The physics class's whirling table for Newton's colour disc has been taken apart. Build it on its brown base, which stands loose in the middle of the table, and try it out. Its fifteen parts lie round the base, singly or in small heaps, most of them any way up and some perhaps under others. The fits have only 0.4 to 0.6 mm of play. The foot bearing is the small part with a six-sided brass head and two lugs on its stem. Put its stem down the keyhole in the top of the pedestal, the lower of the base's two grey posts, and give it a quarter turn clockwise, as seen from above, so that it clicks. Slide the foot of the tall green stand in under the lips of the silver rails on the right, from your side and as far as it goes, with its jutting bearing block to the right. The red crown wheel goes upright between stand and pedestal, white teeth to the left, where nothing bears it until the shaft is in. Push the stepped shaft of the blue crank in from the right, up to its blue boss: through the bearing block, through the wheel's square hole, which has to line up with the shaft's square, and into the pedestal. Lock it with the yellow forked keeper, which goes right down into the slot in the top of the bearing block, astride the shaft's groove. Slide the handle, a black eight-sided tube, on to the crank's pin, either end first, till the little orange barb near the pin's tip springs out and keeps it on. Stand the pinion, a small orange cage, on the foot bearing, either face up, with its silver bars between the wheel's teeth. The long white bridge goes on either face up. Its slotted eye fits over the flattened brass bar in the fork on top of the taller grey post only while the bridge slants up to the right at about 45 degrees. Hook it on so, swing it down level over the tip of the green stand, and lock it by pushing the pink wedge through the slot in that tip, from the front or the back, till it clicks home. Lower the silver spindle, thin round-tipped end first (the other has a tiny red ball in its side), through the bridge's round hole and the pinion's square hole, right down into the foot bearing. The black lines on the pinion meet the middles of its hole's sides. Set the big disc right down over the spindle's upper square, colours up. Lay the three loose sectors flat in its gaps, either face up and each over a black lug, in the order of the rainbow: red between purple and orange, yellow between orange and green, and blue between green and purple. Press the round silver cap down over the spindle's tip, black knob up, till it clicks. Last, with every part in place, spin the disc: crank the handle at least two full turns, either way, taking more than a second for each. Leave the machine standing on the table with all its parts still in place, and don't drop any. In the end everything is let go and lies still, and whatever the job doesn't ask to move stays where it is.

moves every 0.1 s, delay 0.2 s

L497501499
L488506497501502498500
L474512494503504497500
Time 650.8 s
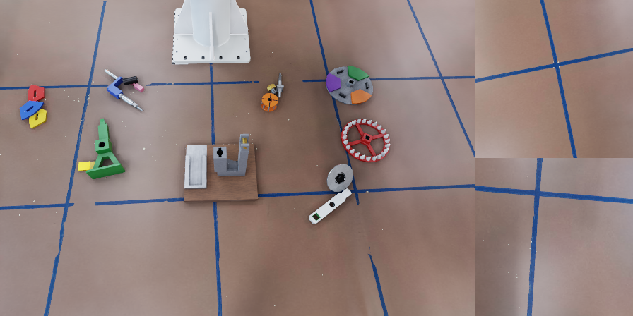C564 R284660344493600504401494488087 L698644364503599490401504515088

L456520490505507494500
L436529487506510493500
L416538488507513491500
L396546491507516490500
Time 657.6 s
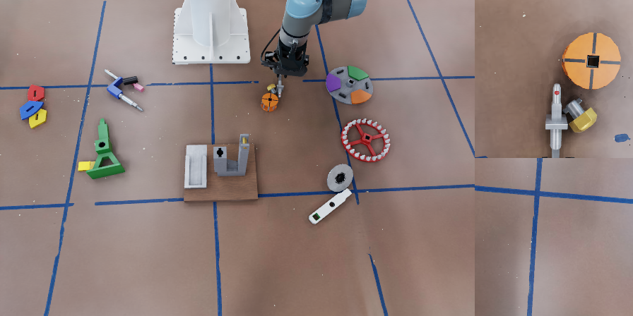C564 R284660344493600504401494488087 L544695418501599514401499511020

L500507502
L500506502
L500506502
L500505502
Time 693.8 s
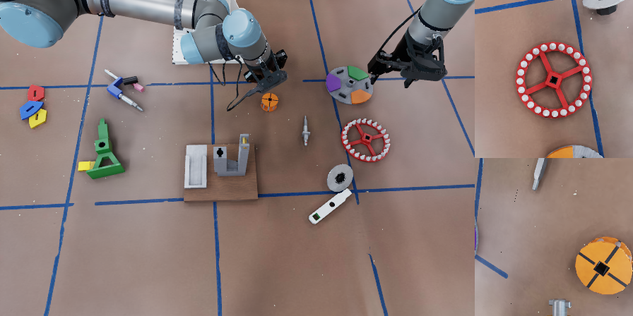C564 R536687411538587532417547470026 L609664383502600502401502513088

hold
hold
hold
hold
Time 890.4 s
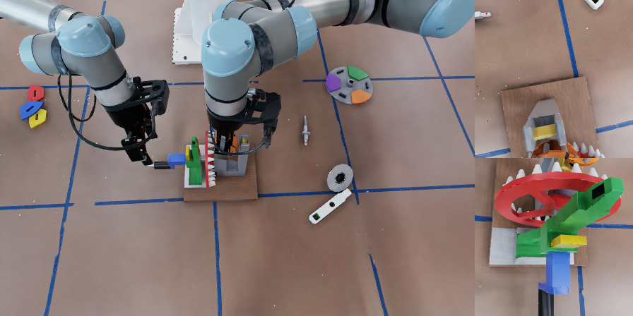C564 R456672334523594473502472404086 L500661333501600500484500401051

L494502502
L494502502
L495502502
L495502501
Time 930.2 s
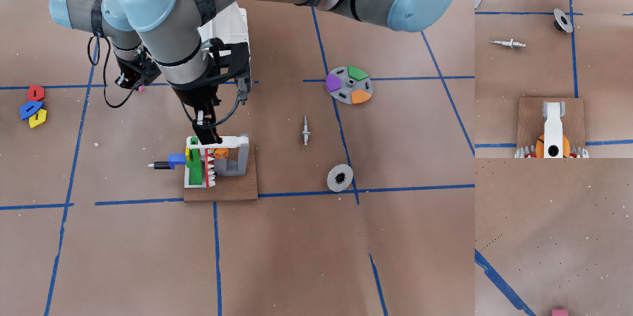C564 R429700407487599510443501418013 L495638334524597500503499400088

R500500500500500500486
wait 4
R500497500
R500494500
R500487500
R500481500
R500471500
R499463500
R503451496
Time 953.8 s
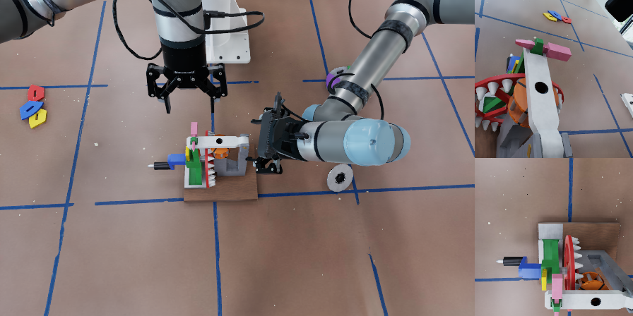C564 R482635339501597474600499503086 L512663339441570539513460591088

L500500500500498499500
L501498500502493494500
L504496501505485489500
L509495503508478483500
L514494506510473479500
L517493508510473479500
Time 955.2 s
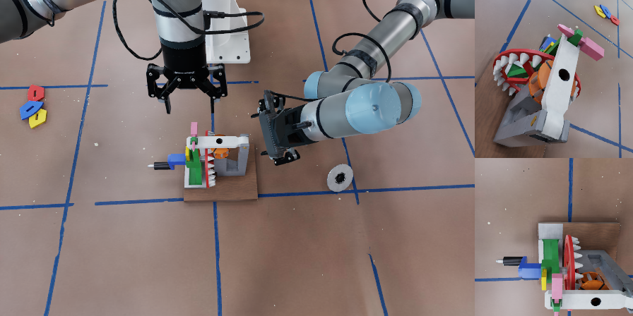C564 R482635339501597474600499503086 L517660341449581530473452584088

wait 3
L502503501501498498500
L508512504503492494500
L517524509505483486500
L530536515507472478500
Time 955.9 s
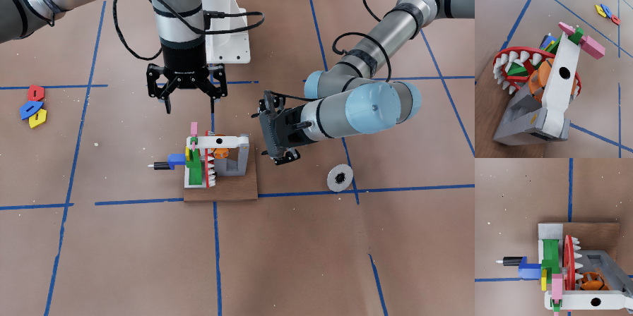C564 R482635339501597474600499503086 L517660341449581530472452583088

L544547523509462470500
L559553530509454464500
L573553537508450460500
L583549542506448458500
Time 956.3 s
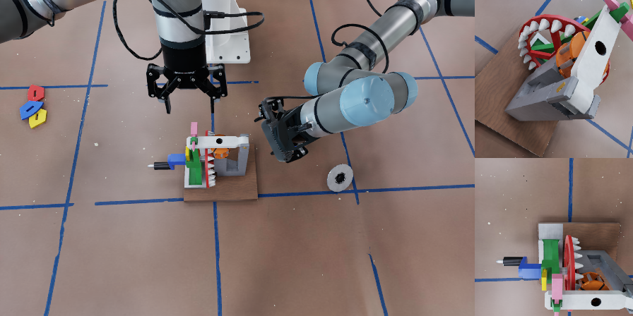C564 R482635339501597474600499503086 L525670345459588524444455569088

L589541544504450458500
L587531543501454461500
L578521538499462467500
L561513530498471475500
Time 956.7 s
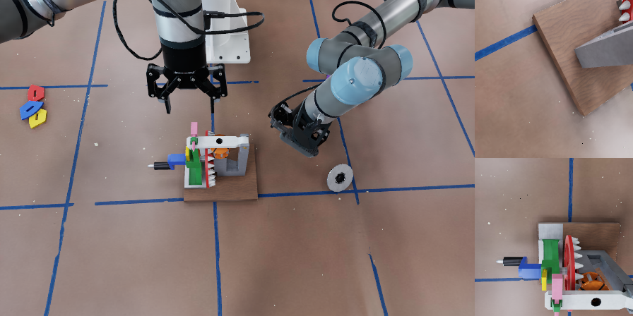C564 R482635339501597474600499503086 L545682355484597517409478535088

L541507520498482484500
L524503512499489490500
L512501506499495495500
L505500502500497498500
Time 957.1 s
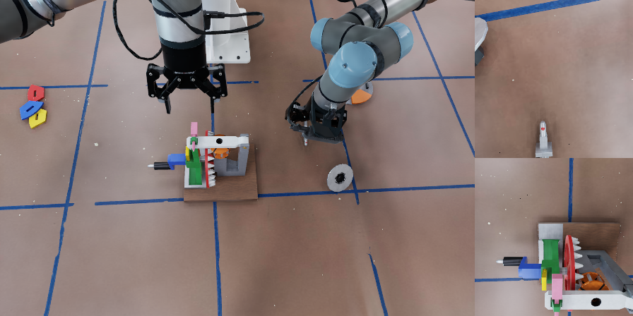C564 R482635339501597474600499503086 L559685362500599514401498513088

L502499501
hold
hold
hold
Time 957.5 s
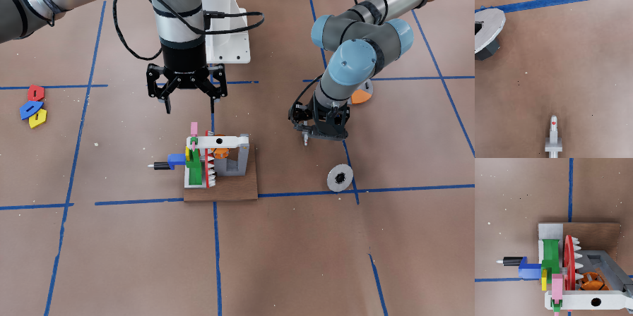C564 R482635339501597474600499503086 L560685363501599514401500511088

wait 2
L500517500
L500548505
L501564508
L501557509
L501541507
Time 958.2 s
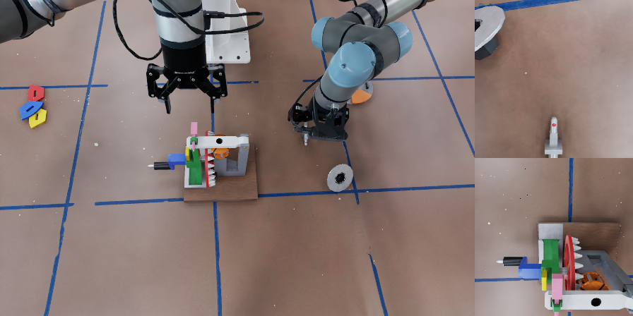C564 R482635339501597474600499503086 L560693364501599514401499511088

L501524505
L501513503
L500507502
L500504501
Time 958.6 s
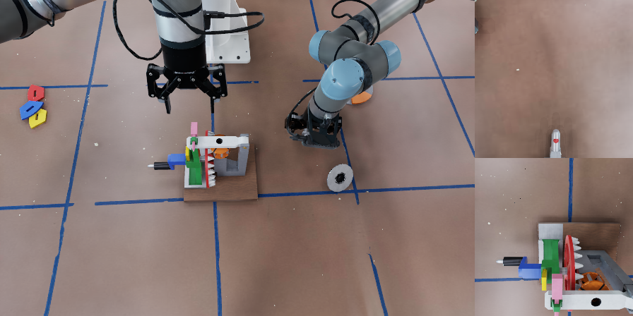C564 R482635339501597474600499503086 L560700365501599514401499511088

hold
hold
hold
L500498500
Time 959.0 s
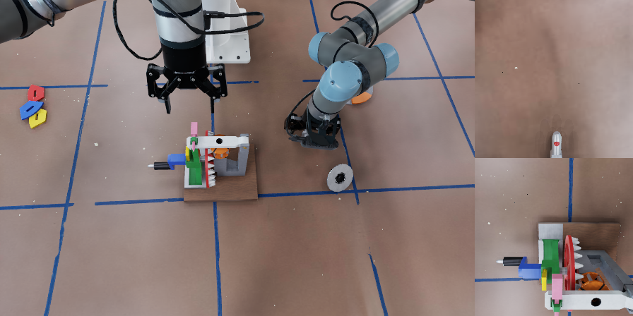C564 R482635339501597474600499503086 L560701365501599514401500511088

L500498500
L500498500
hold
hold
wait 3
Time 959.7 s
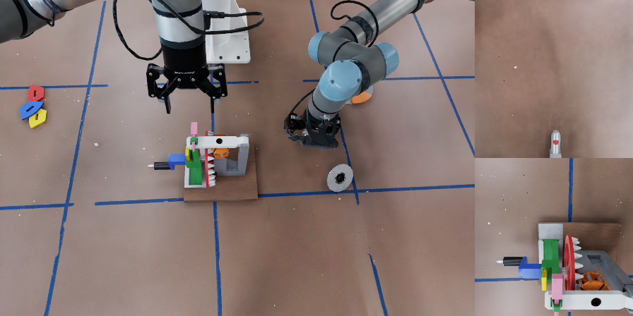C564 R482635339501597474600499503086 L560701365501599514401500511088

L500500499500500500460
L500500499500500500460
L500500500500500500460
hold
L500501500500500500460
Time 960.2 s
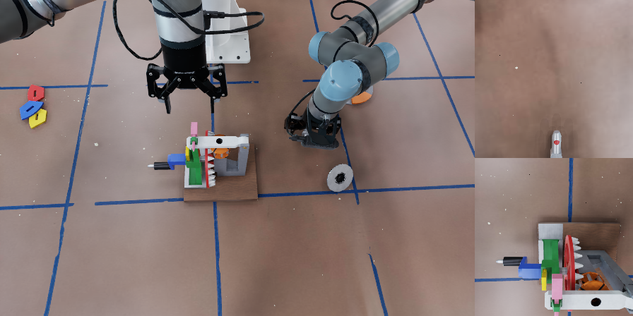C564 R482635339501597474600499503086 L560701365501599514401500511074

L500501500500500500460
L500501500500500500460
L500501500500500500460
L499500500500500500464
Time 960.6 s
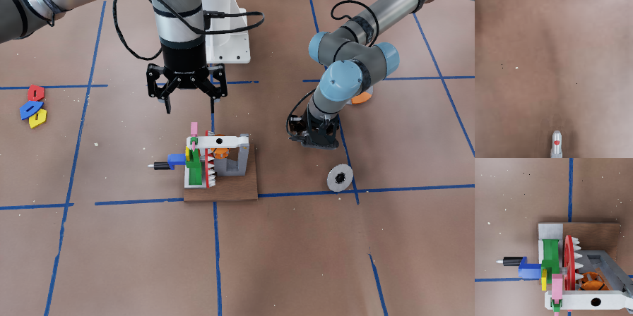C564 R482635339501597474600499503086 L560701365501599514401500511036

L499500500500500500478
L499500500500500500478
L499500500500500500478
hold
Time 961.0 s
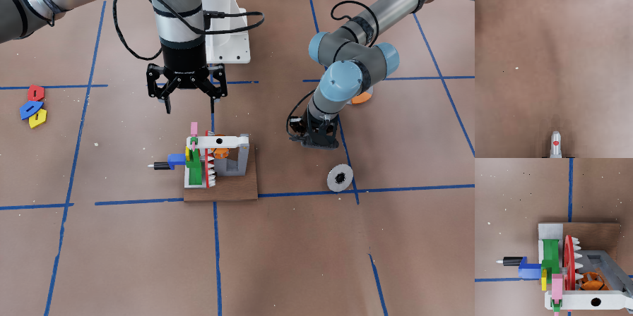C564 R482635339501597474600499503086 L560701365501599514401500511023

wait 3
L501497501
L501494501
L501487500
L501481500
L501470499
L501462499
L501467499
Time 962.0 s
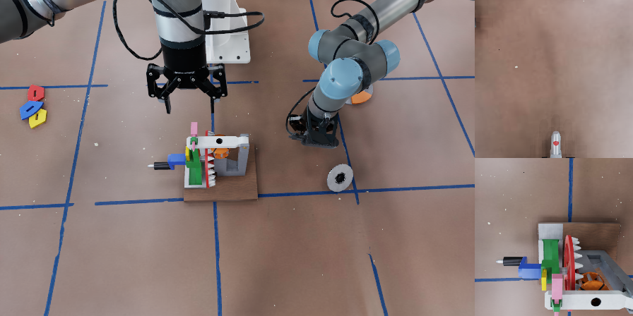C564 R482635339501597474600499503086 L560698365501599514401500511023

L501476500
L502485500
L502492500
L502496499
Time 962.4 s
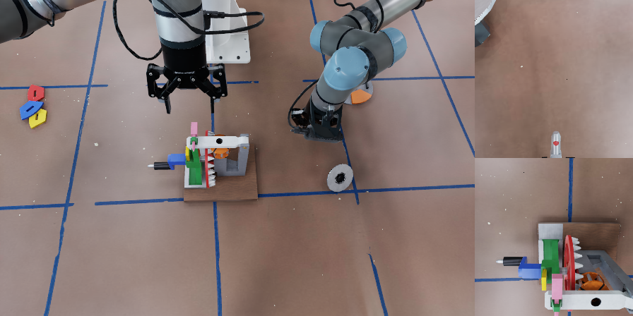C564 R482635339501597474600499503086 L560691365501599514401500511023

L501498499
L501499499
hold
hold
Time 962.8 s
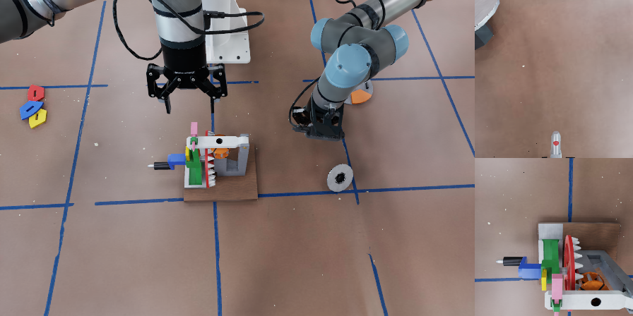C564 R482635339501597474600499503086 L560690365501599514401500511023

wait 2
R499502499501502500500
R495509495506509499500
R490518489512519499500
R483526481519531498500
R477531474526543498500
R473530467531553497500
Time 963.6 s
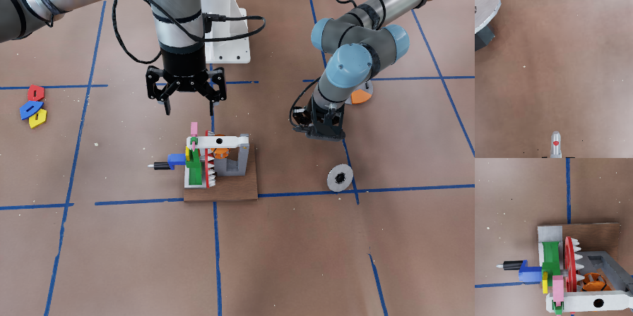C564 R481638338500598480600499494086 L560690365501599514401500511023

R470525462534561497500
R469517458536565497500
R471508455535566498500
R474499455533562498500
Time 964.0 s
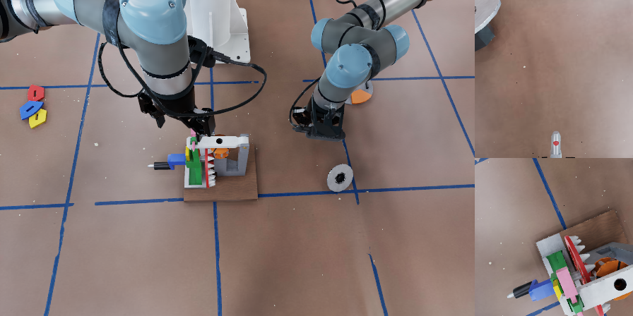C564 R475645330499600507587504451086 L560690365501599514401500511023

R479494458528554498500
R484492467522541499500
R489493477514527499500
R494495486508516499500
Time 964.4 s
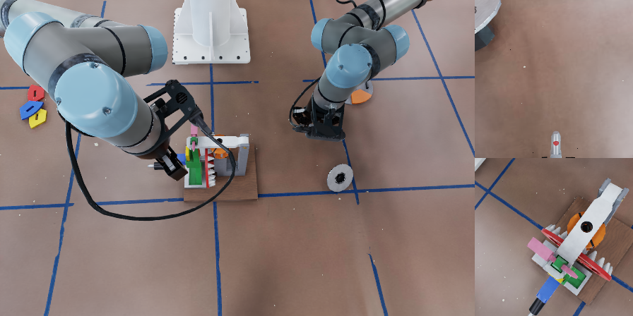C564 R469646320510595531554521418086 L560690365501599514401500511023

R496497492504508500500
R498499496502504500500
R499500497
R499500498
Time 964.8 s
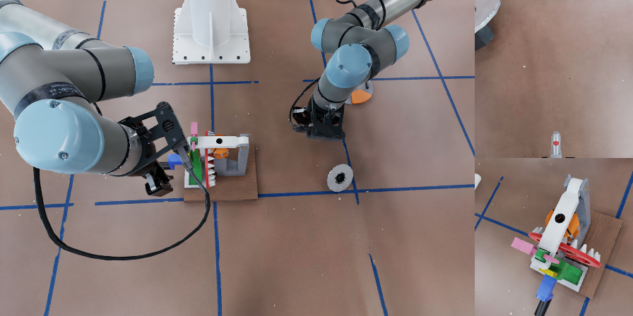C564 R468644317515592535543526414086 L560690365501599514401500511023

hold
hold
hold
hold
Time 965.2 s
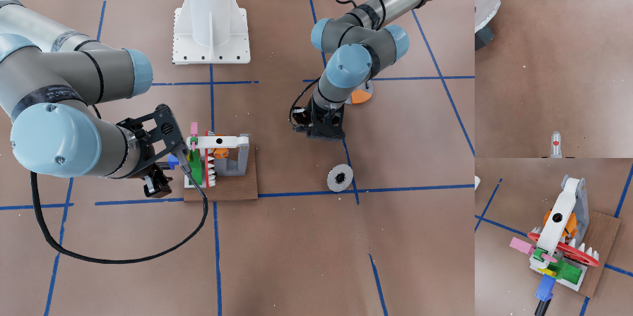C564 R467644317515592536543526413086 L560690365501599514401500511023

hold
L495496496497502501490
L482487485491507503490
L461472470482514506490
L436450453472521510490
L412425439461526514490
L425434449467521512490
L412412445461522515490
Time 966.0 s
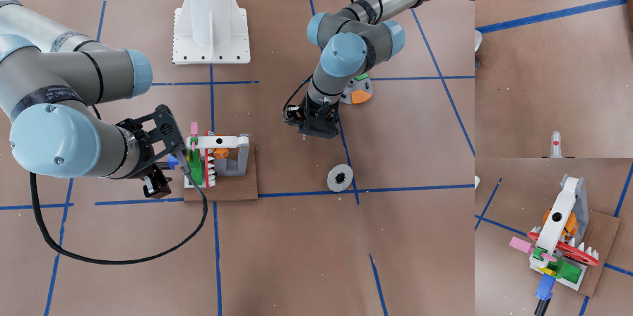C564 R467644316515592536543526413086 L550682357497600498403497523023

L435431461471516512490
L423406457464517514490
L416382458459517517490
L432400467466513514490
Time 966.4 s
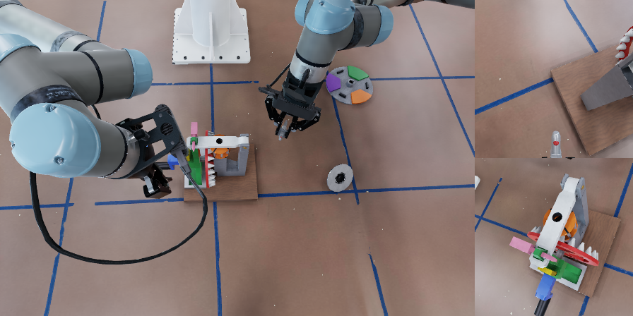C564 R467644316515592536543526413086 L531664344483594471409496541023

L431382470463512516490
L438378476464510517490
L454402483472507513490
L461406488474506513490
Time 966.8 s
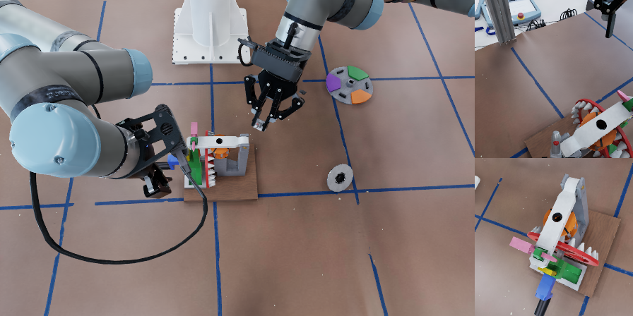C564 R467644317515592536543526413086 L513637336467578446414500552023

L472427493480504510490
L481448496486502507490
L489467498491501505490
L494482499495501503490
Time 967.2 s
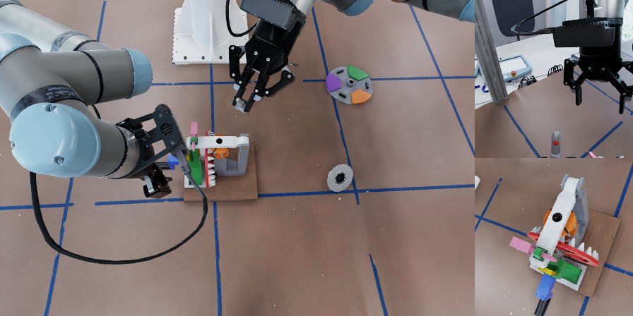C564 R467644317515592536543526413086 L504615332457561433417503555023

L497491500
L498495500
L499497500
hold
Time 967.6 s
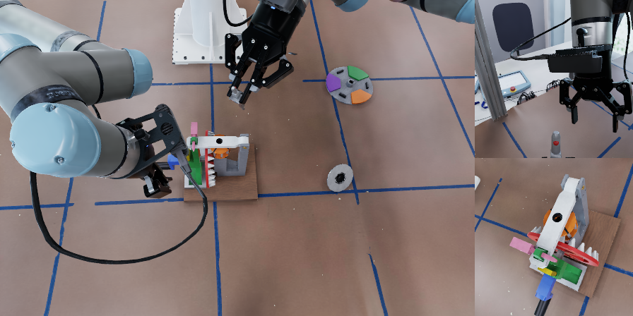C564 R467644317515592536543526414086 L503612332456558431417503556023

hold
hold
hold
hold
